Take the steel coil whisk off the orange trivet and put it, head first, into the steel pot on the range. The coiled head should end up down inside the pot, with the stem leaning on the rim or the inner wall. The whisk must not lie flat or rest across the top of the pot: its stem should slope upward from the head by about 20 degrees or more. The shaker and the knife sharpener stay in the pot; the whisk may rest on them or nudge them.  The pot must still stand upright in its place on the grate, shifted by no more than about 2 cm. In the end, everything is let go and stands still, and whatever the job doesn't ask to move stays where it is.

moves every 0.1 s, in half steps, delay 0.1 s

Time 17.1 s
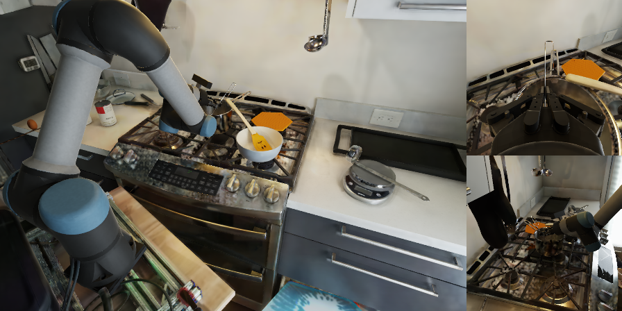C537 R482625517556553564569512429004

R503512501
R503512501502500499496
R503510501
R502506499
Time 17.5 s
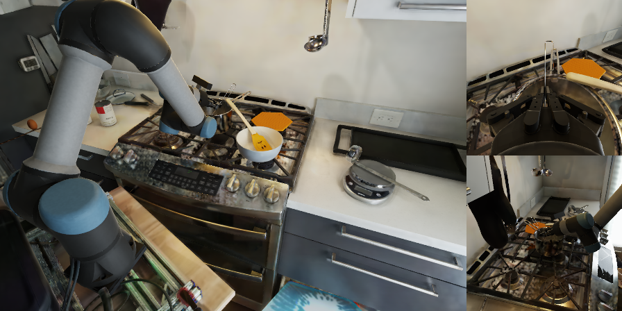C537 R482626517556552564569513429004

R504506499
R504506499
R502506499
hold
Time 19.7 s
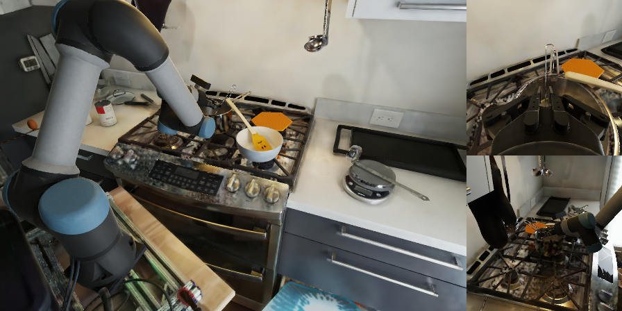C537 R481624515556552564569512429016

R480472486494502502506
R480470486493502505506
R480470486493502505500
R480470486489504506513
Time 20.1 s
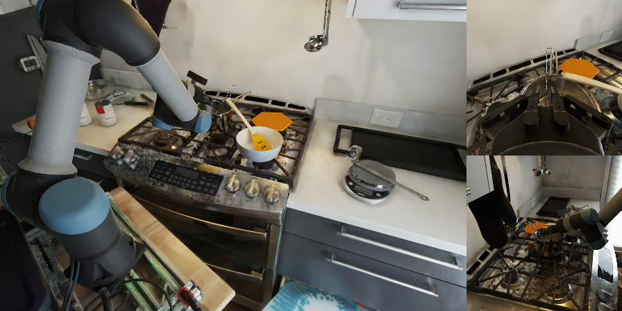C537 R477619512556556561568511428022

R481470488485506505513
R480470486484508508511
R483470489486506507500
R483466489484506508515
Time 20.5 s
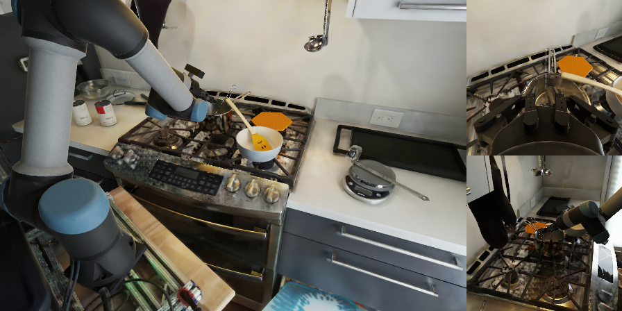C537 R474615510556564553565507424035

R484466491482506508515
R483464489480508509513
R486468490484508508500
R492478494491504503500
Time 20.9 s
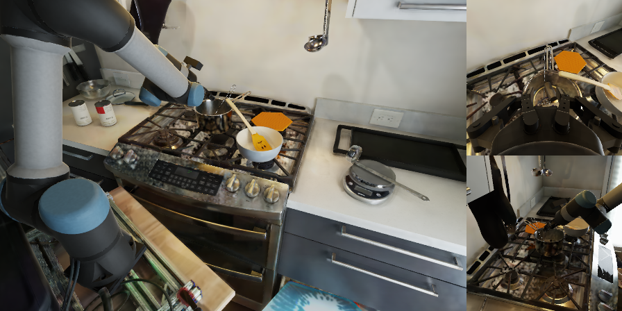C537 R472611508554573542561500421050

R496486499
R496492501
R496494501
R496494501
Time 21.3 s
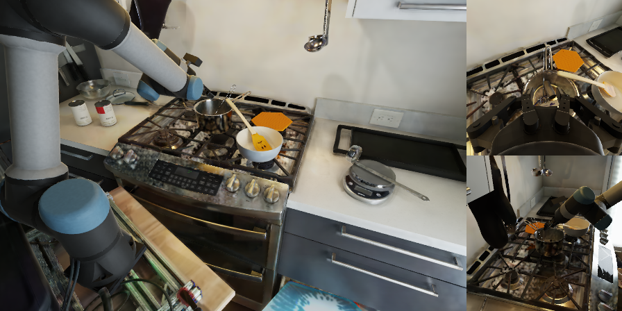C537 R472610508554574541561499421050

R498494501
R498496501
hold
hold
hold
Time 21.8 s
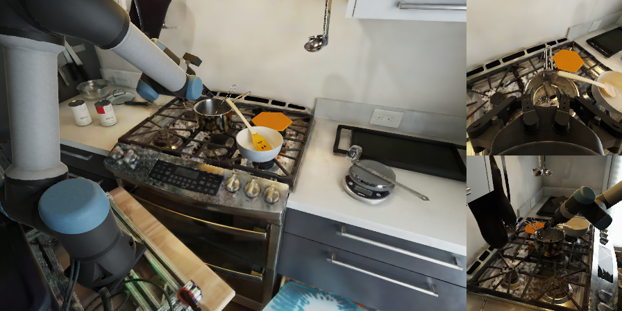C537 R472609508554574541561500421050

hold
hold
hold
hold
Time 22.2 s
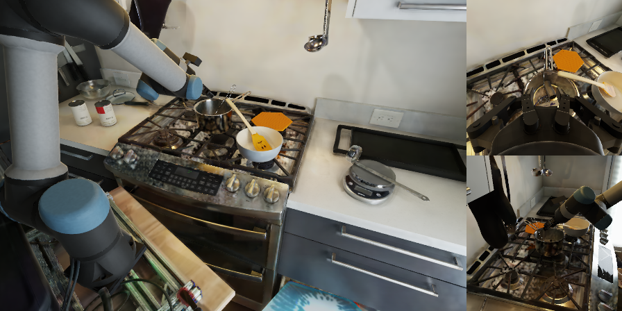C537 R472609508554574541561500421050

hold
hold
hold
hold
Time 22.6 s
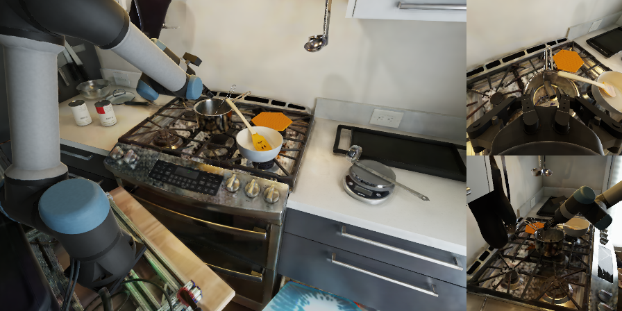C537 R472609508554574541561500421050

hold
hold
hold
hold
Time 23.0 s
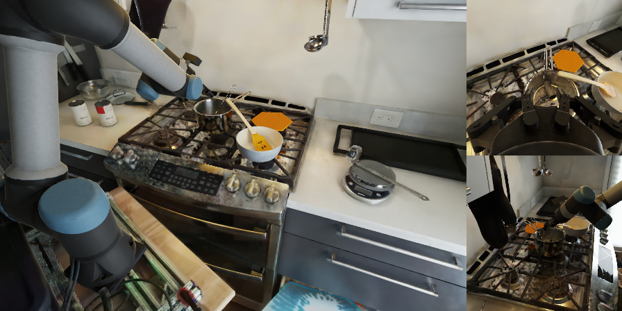C537 R472609508554574541561500421050

done
